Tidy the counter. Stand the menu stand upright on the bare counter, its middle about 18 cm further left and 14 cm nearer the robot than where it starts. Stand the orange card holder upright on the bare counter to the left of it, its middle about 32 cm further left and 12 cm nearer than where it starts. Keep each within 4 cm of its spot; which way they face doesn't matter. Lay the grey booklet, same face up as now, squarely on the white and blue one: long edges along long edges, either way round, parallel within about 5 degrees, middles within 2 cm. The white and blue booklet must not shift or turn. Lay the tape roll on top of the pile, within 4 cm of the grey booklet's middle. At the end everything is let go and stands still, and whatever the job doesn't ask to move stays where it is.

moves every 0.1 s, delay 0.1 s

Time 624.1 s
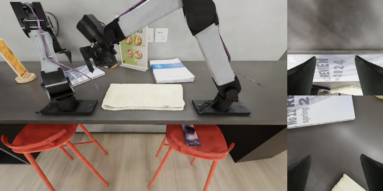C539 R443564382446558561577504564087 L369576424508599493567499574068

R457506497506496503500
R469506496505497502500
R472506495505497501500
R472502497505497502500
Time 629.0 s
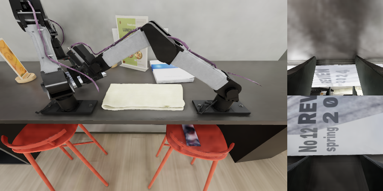C539 R420584382437547561570501571087 L376585417512599490570499572068

R505496521501505502500 L543510471488524481500
R506494525501506502500 L546508470487527478500
R505492527501506503500 L547504470487523477500
R505489528501506504500 L548499469487519476500
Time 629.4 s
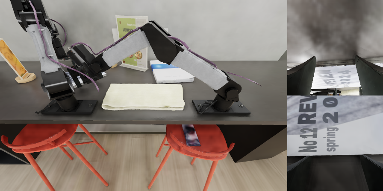C539 R420584382437548561570500571087 L375585418509599490578499563068

R504488529501506504500 L547494470490514475500
R504487531502507504500 L548490470491511473500
R504487530502507504500 L548487471496508468500
R504487530502506505500 L547485471501504464500
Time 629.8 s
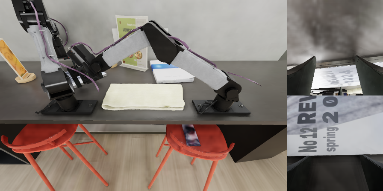C539 R420584382437548561570500571087 L375584419511599490582497558068

R504487530502506504500 L547483472505502461500
R504488529502506504500 L546479474508501461500
R504488529502506504500 L544477475509500463500
R504489528502506504500 L543477476508499465500
